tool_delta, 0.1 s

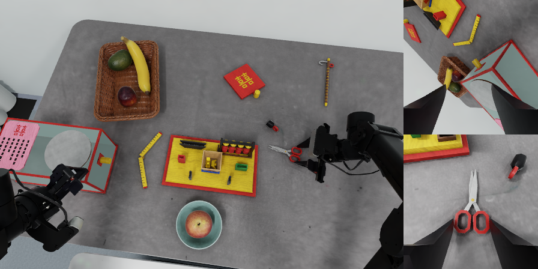R 302 748 244, -55 82 18, 29 -1 96, 50. L -272 554 122, 24 77 59, -72 55 -43, 62. Camera 765, 0 92 38, 100 0 0

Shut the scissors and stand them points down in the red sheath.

R498500501500500500485 L500500500500500500501
